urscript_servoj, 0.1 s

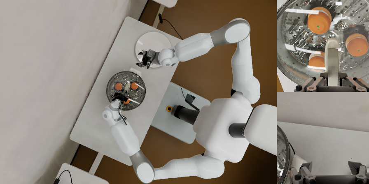R joints 62 53 -113 98 142 -17 28, 636 -174 276, 56 11 -82, 21 -98 0, 72. L joints -34 -58 72 -64 137 -22 -66, 610 66 290, 2 -50 -87, 100 3 1, 20. Camera 511 78 1466, 1 -4 -100, -89 -45 1
servoj([1.0848, 0.9221, -1.9655, 1.7018, 2.4708, -0.3043, 0.4863]) # right
rq_move(49) # right
servoj([-0.5926, -1.0116, 1.2544, -1.1232, 2.3875, -0.3837, -1.1496]) # left
rq_move(198) # left

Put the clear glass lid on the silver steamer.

rq_move(46) # right
servoj([-0.5902, -1.0115, 1.2570, -1.1234, 2.3895, -0.3828, -1.1486]) # left
rq_move(255) # left
